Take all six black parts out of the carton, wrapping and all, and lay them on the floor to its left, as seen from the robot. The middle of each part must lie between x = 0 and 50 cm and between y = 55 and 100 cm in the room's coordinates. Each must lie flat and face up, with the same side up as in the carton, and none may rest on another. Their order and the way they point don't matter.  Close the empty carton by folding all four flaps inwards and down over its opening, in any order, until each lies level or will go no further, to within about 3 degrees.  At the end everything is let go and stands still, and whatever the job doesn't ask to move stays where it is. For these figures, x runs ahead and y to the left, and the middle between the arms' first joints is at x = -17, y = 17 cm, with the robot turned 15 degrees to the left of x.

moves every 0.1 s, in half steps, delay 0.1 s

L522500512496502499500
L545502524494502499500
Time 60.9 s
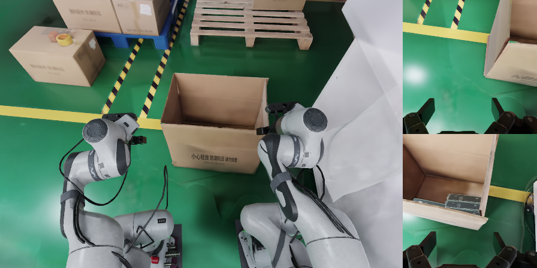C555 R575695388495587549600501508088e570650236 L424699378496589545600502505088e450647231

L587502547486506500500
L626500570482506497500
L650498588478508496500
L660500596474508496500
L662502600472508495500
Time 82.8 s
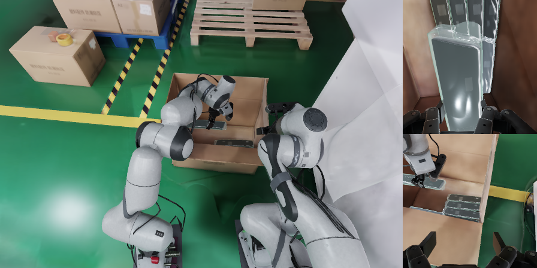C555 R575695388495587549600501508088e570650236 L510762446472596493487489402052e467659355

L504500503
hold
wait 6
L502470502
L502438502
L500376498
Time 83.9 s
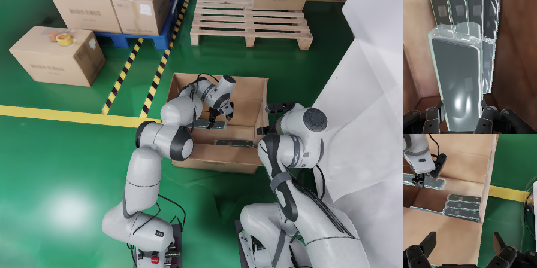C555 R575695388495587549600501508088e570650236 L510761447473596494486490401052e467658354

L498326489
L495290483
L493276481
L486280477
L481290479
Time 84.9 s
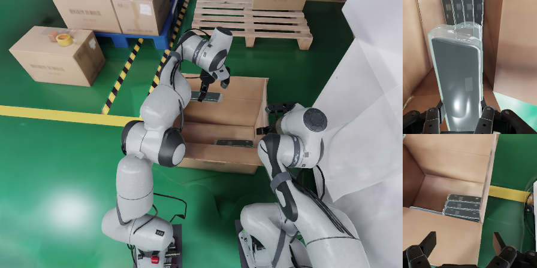C555 R575695388495587549600501508088e570650236 L495696443473596496487492401052e460641340

L287496452
L289508451
L296512448
L300512446
L304508449
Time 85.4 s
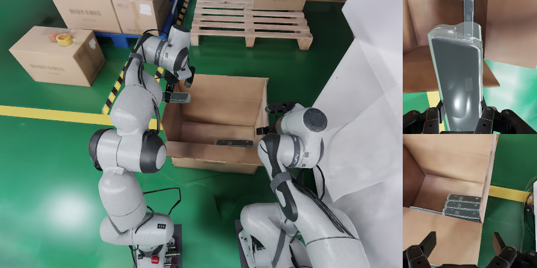C555 R575695388495587549600501508088e570650236 L455694438473596493488489401052e447630327

L305506451
L307506456
L308506460
L310506462
L317526468
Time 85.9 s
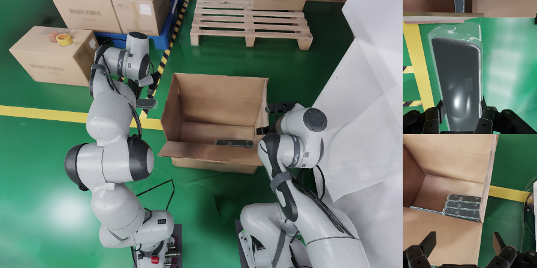C555 R575695388495587549600501508088e570650236 L415695430473596492489489401052e440625316

L320546472
L349592481
L372632489
L417670500
L448694510
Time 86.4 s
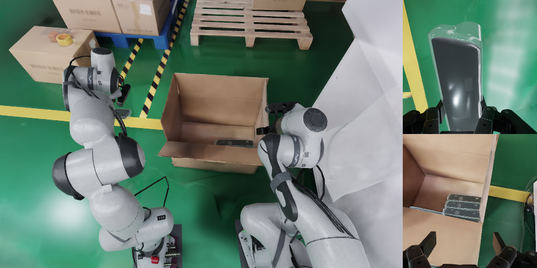C555 R575695388495587549600501508088e570650236 L383709423474596493489490401052e435625315

L471706515
L477708518499504504490
L475706518499502506490
L470704519499502506490
L470704519499502506490
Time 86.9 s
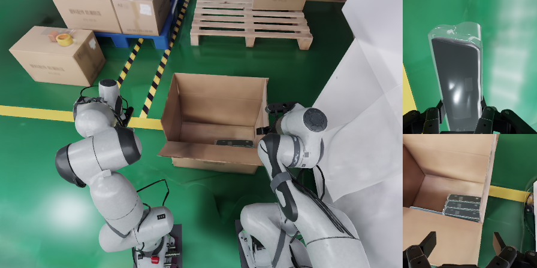C555 R575695388495587549600501508088e570650236 L378748423476597494487490401052e430631326

L470704521501502506490
L474708522501500508490
L480710523499500508490
L486712522499500506490
L489714527499502506490
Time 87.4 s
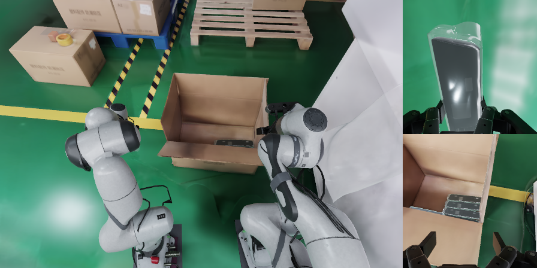C555 R575695388495587549600501508088e570650236 L376786422476597494487490401052e423644344

L491700531501502508490
L490688533501502508490
L492662535500504510490
L492642535498504510490
L490616535500504510490
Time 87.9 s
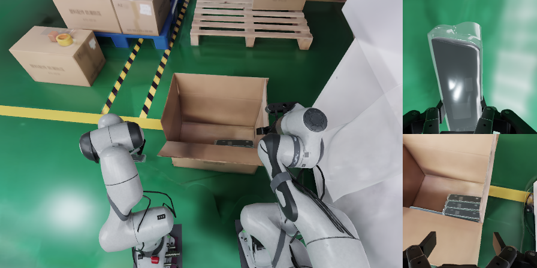C555 R575695388495587549600501508088e570650236 L378820421477597493488490401052e419665359

L489596533501504508490
L487574530501504508490
L485558528501504508490
L486542526501504508490
L488534524501504508490
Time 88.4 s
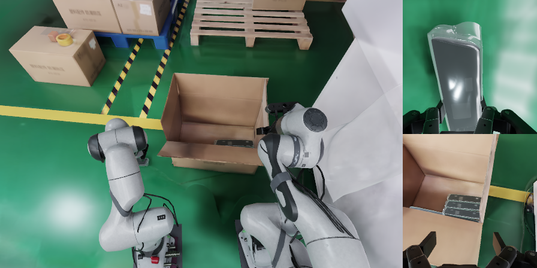C555 R575695388495587549600501508088e570650236 L379834422477597493488490401052e418677364

L488524520501504508490
L491520519499504508490
L491516517499504508490
L491516517499504508490
L491516515499504508490
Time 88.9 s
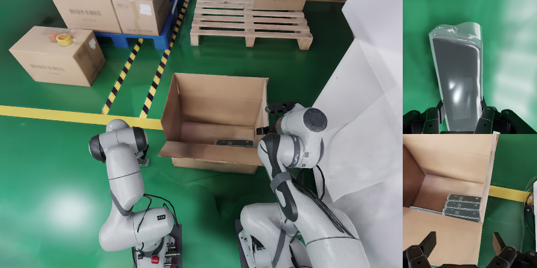C555 R575695388495587549600501508088e570650236 L378836423476597494488491401052e418679365

L491516515499504508490
L494514513499504506490
L496510510
L497510506
L498510502
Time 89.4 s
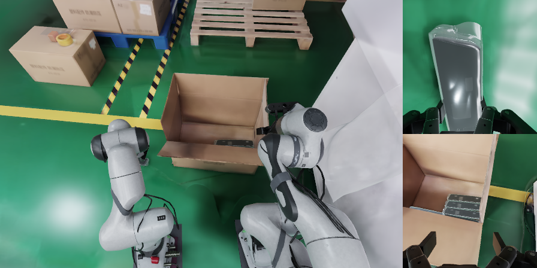C555 R575695388495587549600501508088e570650236 L378837425474596494486491401052e419681366

L498510500
L498510498
L498510498
L498510498
L499508496498498502524
L499506496498498502524
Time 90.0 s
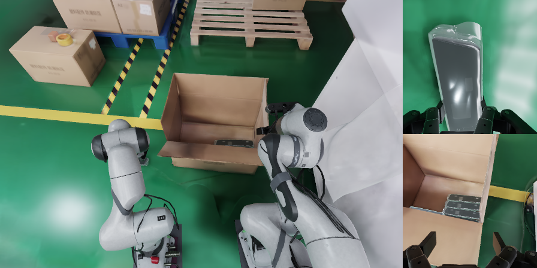C555 R575695388495587549600501508088e570650236 L377837425473596495486491401052e419681366

L501492496498498502524
L501476496498500500518
L501434496498500500510
L501394496
L504328490
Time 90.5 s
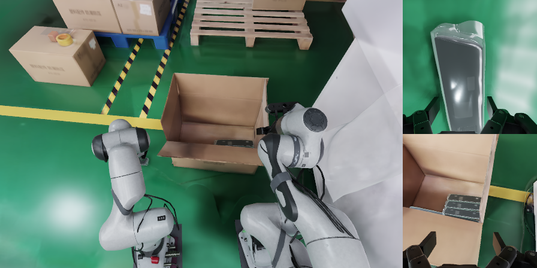C555 R575695388495587549600501508088e570650236 L377836427473596495486491401076e420679365

L507274481
L519238469495498495500
L532222455495496493500
L544224440496492489500
L556234430496488487500
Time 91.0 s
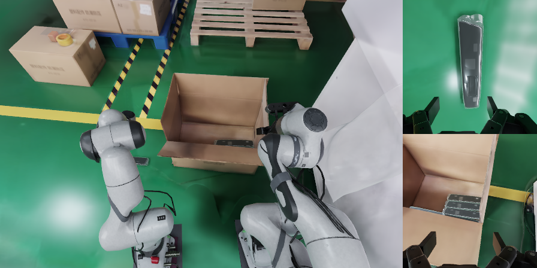C555 R575695388495587549600501508088e570650236 L375799432470595496490492401076e423657354

L568244422496484485500
L574252419499482484500
L578256420499480484500
L580260420501480484500
L584264423503478484500
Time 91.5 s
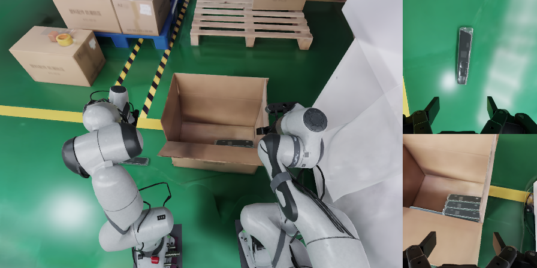C555 R575695388495587549600501508088e570650236 L382753426474596493503493400076e430633331

L587268427503476484500
L615284444504472487500
L640296461504470488500
L683342486504468490500
L714380507501466492500
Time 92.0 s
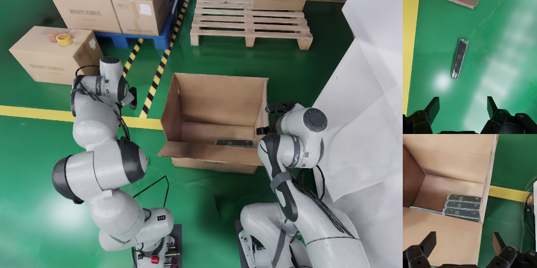C555 R575695388495587549600501508088e570650236 L398711420479597492521497402076e438624311

L733434525499468492500
L739470538499468494500
L738494546497468493500
L734504553495468495500
L734508557493468495500
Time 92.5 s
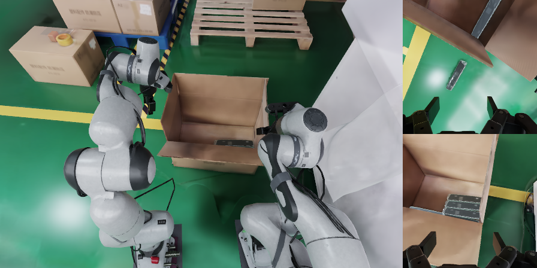C555 R575695388495587549600501508088e570650236 L439699426480598492542501409076e444625313

L733508559493468495500
L728528558492468497500
L722550557492468499500
L693598548489470502500
L667636542487472506500
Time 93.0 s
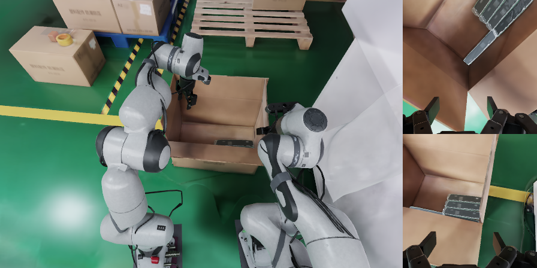C555 R575695388495587549600501508088e570650236 L482705436482598488560501420076e452634333

L625678527487476508500
L593700515484480510500
L567710509487482508500
L555712509489484506500
L552712507491484507500
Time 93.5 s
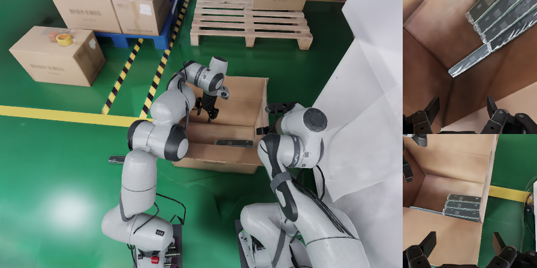C555 R575695388495587549600501508088e570650236 L504741439478594476573500431076e464653351

L552710505491486507500
L548712494493490505500
L541714485495492503500
L529692474
L515668468
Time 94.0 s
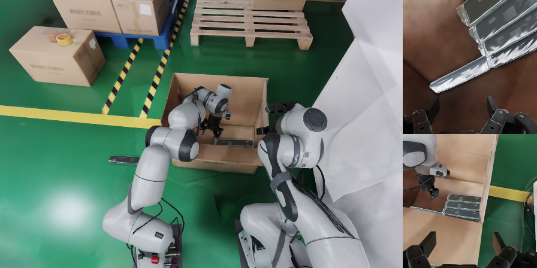C555 R575695388495587549600501508088e570650236 L510785435474591468579501439076e471675361

L509626471
L503596472
L502562476
L503542480
L505522485
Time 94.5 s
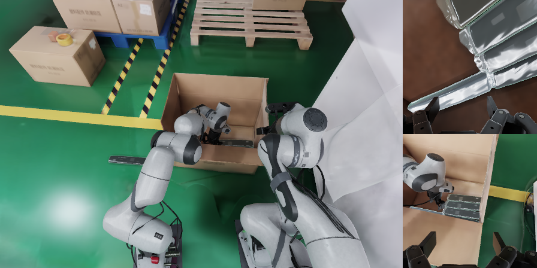C555 R575695388495587549600501508088e570650236 L511811430474591467580501440076e474686364

L504510488
L505498493
L505492495
L507490497
L505490497
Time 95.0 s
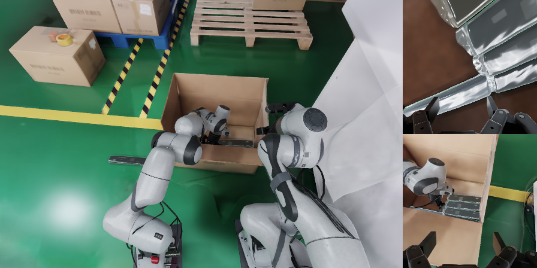C555 R575695388495587549600501508088e570650236 L511814428474591467580501440076e474687364

L505490497
L505490497
L505488495
L503488494
L501486494
L501488496
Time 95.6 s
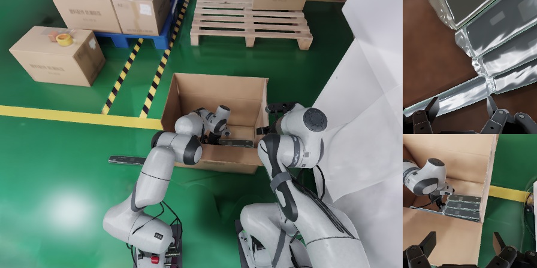C555 R575695388495587549600501508088e570650236 L511814429475592469580501439076e474687364

L501492496
hold
hold
hold
hold
